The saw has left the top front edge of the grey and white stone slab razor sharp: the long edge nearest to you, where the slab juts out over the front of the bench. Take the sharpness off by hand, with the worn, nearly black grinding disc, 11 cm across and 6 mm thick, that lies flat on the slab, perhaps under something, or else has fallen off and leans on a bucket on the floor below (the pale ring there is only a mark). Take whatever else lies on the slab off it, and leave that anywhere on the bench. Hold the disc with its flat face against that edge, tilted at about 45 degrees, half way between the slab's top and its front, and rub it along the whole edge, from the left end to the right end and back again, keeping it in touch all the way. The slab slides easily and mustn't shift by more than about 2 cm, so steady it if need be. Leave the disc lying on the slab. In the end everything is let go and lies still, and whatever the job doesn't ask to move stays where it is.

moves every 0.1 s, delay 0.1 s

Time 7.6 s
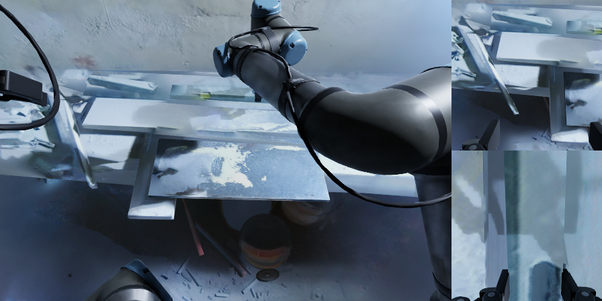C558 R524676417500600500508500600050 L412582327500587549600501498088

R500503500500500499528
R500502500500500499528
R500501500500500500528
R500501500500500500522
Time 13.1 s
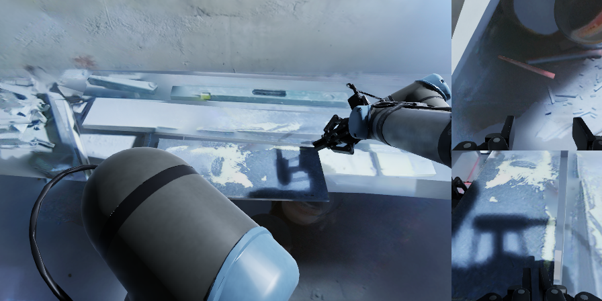C558 R562670359424565492490500600010 L495728297479590537551542425058

L523570488505513500500
L522571488506513499495
L522571488507512498500
L520571488508512496495
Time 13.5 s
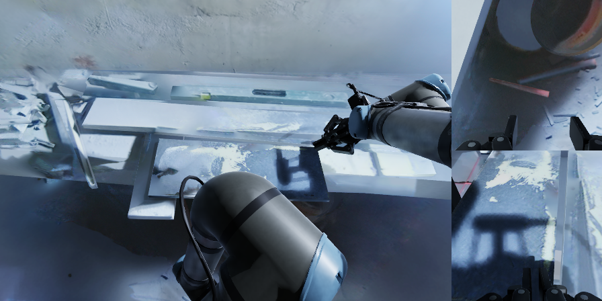C558 R563670359424565492490500600010 L503751294486588545541547422054

L520571488508512495500
L518571488508512493500
L518571487508511493500
L516570487509510492495
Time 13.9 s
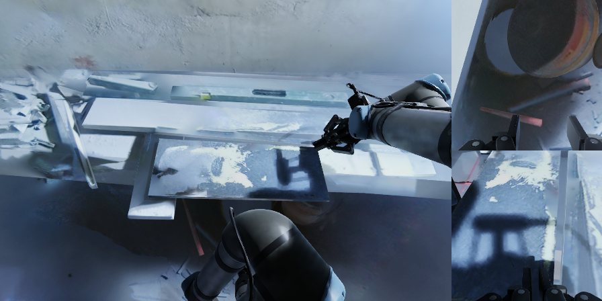C558 R563670359424565492490500600010 L511781289502583556532553421051

L516569486510510491495
L515568486509510490493
L514568485509511489500
L514567485508510489495
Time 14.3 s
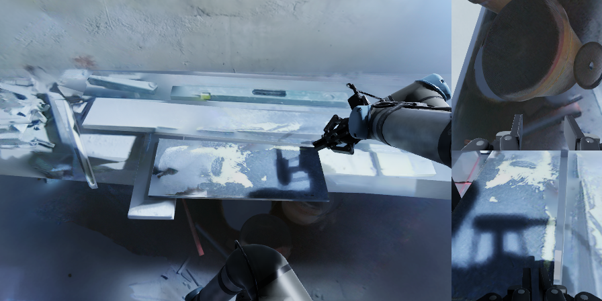C558 R563670359424565492490500600010 L517803285517575564529558424045

L513566484508510488500
L512562484507510489495
L511560484507510489500
L509553484505509491500
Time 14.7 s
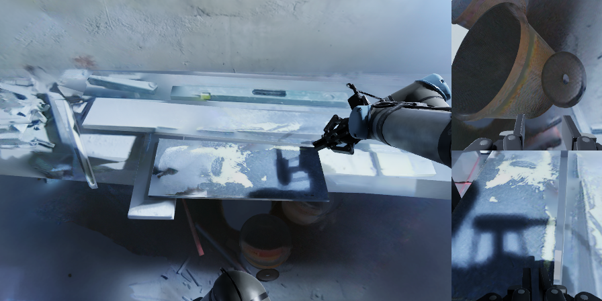C558 R563670359424565492490500600010 L523829279538563568528562427039

L508548485504508492500
L505535488502506495500
L504525491501504496500
L501511496
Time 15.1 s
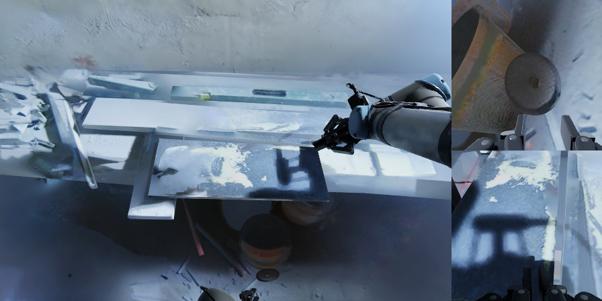C558 R563670359424565492490500600010 L525843275549557567528562427039

L500505498
hold
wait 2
L501502503495498499500
L501505505490496498500
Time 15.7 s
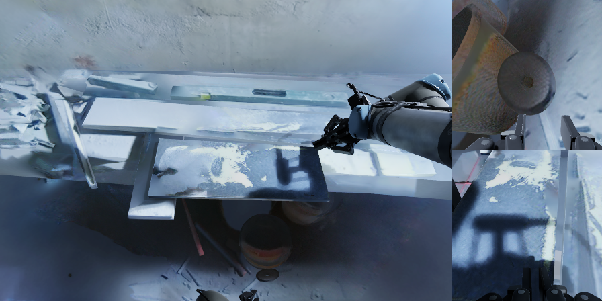C558 R563670359424565492490500600010 L525845274549557566528561426039

L502508510482492496500
L502510512477490495500
L501510513473488494500
L500509512472487493500
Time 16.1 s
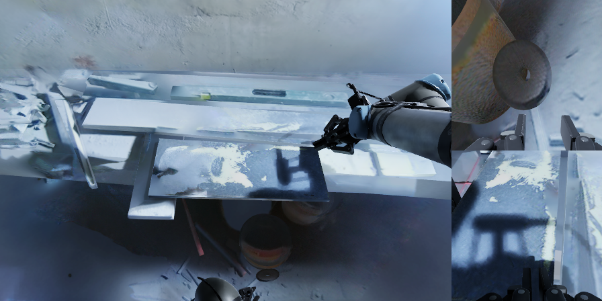C558 R563670359424565492490500600010 L526848277546569556538541417039

L497508511472486492500
L496507511472486492500
L494506510473486492500
L494505510474487491500
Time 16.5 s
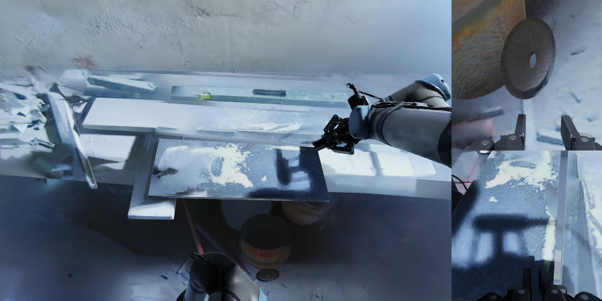C558 R563670359424565492490500600010 L524851281546582534557502418039

L491505511472488488500
L489504512470489484500
L488504513471494479500
L489504513475499475500
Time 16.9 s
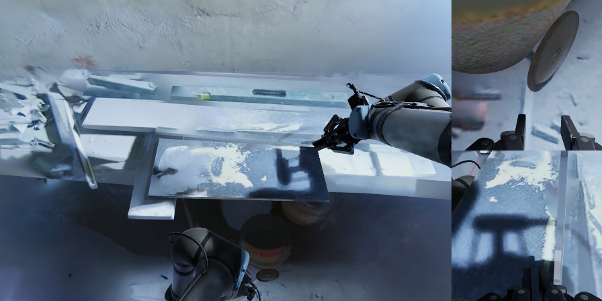C558 R563670359424565492490500600010 L521853285556582514564467431039

L494503512488506475500
L499500511498509476500
L506498509511511478500
L510496510517511478500
